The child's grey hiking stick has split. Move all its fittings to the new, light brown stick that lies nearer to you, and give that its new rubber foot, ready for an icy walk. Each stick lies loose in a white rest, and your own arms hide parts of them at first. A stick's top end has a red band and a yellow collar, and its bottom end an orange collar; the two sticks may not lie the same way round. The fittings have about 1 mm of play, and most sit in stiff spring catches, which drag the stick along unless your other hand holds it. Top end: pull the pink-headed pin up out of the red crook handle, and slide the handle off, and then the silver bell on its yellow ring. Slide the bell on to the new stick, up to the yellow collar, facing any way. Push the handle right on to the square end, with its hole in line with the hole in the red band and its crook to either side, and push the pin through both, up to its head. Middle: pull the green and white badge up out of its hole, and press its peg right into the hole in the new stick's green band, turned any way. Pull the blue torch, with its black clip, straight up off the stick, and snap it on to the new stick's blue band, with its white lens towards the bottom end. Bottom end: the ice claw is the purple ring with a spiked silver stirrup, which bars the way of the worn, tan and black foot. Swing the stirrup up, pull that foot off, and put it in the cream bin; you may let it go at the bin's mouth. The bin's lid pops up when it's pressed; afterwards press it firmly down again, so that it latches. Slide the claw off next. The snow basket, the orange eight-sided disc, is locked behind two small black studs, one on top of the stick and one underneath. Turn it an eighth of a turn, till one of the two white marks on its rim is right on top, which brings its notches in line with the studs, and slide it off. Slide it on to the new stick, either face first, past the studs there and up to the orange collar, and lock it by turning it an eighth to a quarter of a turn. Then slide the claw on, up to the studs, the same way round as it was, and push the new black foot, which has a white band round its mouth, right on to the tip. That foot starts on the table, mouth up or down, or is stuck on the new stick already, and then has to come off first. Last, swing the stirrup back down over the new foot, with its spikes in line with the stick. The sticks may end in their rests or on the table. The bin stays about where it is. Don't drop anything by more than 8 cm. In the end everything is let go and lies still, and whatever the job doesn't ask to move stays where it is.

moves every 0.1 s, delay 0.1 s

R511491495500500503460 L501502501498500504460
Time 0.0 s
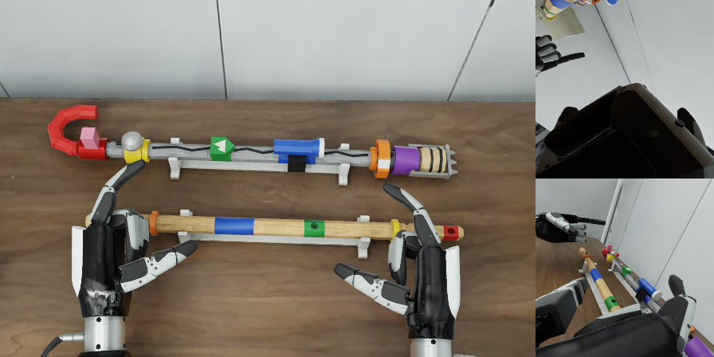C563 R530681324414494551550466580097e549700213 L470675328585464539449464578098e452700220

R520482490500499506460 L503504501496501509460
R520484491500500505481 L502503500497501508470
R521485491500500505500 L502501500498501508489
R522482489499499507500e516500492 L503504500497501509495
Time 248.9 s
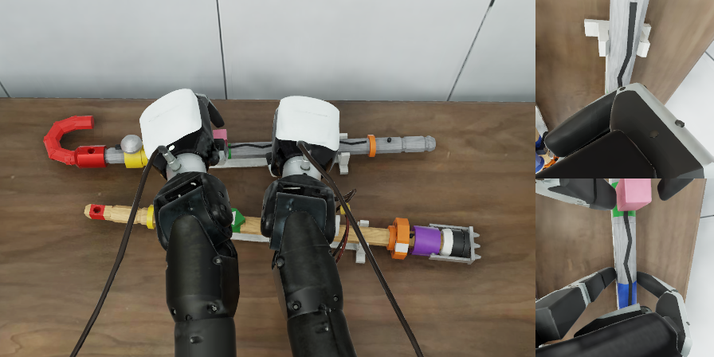C563 R504706366485598514500486599022e520671266 L484697366550583524482483597031e484673263

hold
L499500500
L497491499504500500500
L495483498507500500500
L483480496508501502513
L474481495508502503513
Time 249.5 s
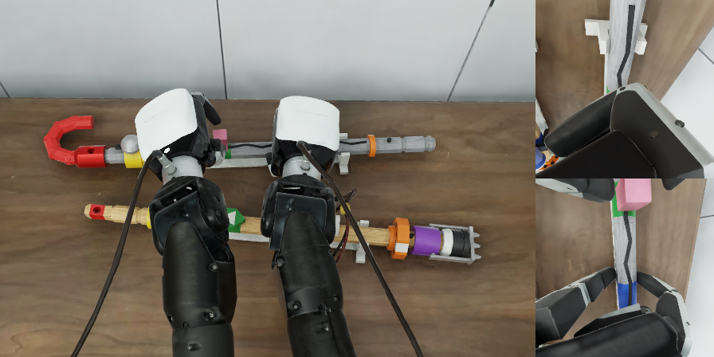C563 R504706366485598514500486599022e520671266 L483692365550581529483477596036e483675262

L463490496503502503509
L457500496499501504500
L455503497497501504500
L456504497497502504500
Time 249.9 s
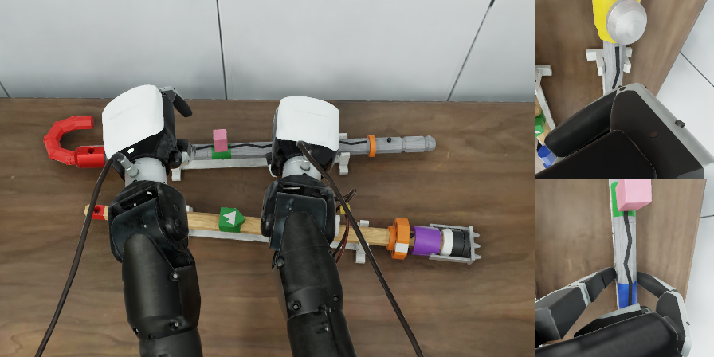C563 R504706366485598514500486599022e520671266 L470690364548583528488475596041e476678262

L455504498497502504500
L456504498497501504500
L457505497496501504500
L457505497496502504500
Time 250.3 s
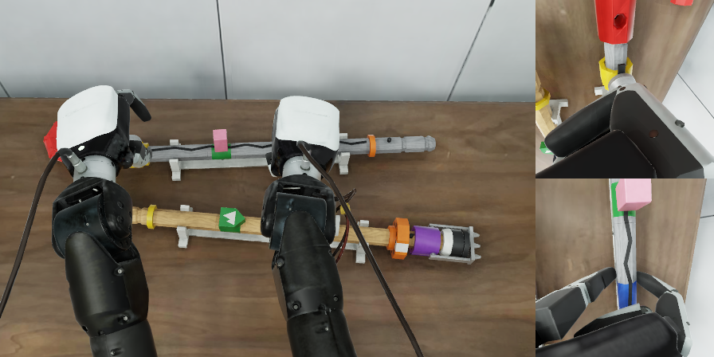C563 R504706366485598514500486599022e520671266 L455692363546586523492479597041e464680265

L456505497496502504500e461502505
L469503498497501503500e471502502
L473508498497500504500
L480510499498502502500
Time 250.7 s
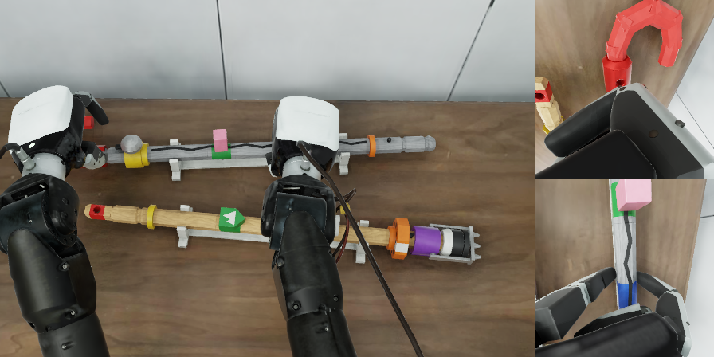C563 R504706366485598514500486599022e520671266 L442693363543588519494482598041e454681266

L480512498497502502500
L480509498498500502500
L488509499
L495511500499501501500
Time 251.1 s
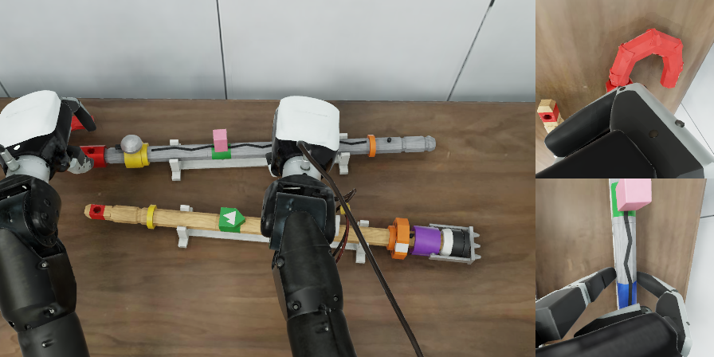C563 R504706366485598514500486599022e520671266 L437696362542589517496484599041e450681266

L498512500
L498510500
L498509500
L498507500
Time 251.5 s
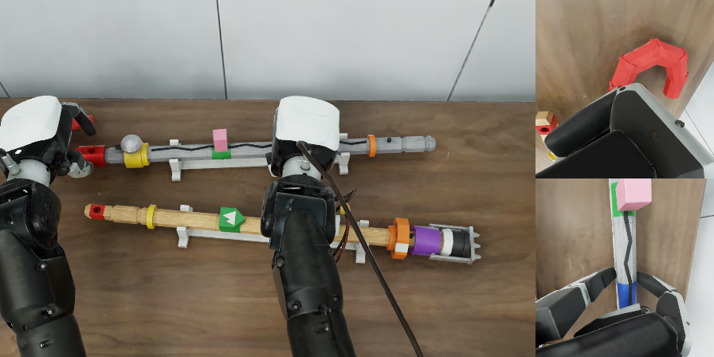C563 R504706366485598514500486599022e520671266 L437700363542590516497484599041e449681266

L499507500
L499507500
L499505500
L499503499
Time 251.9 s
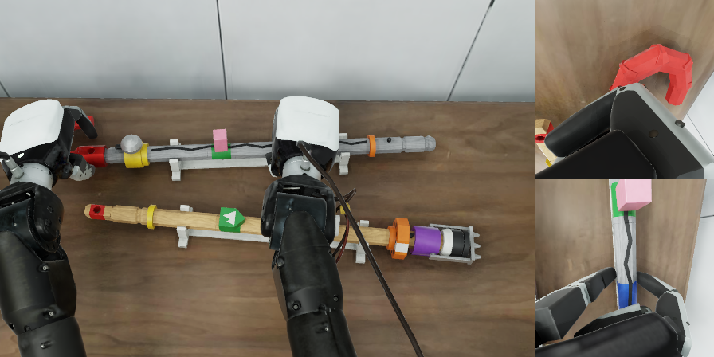C563 R504706366485598514500486599022e520671266 L437703363541590515497485599041e449682265

hold
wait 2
L499503500
L499506500
L499505500500499500460
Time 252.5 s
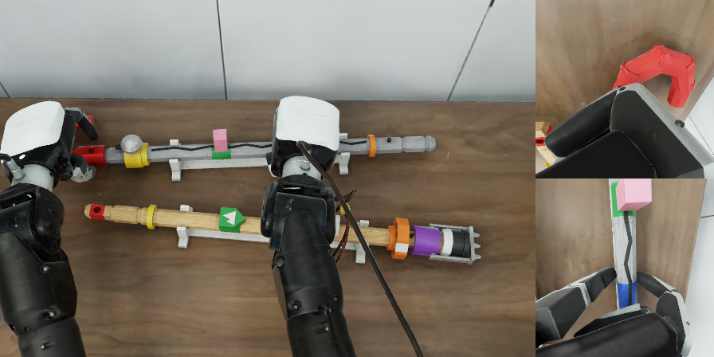C563 R504706366485598514500486599022e520671266 L437703363541590515497484599041e449682265

L499503500500499500460
L499500500500500500474
L499500500500500500474
L499500500500500500474
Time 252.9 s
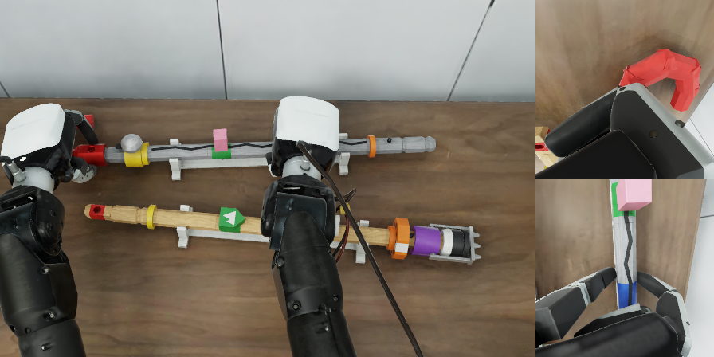C563 R504706366485598514500485599022e520671266 L437704363541590516497484599031e448682265

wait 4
L494500500
L488500499
L483500499
L482500499
L489500499
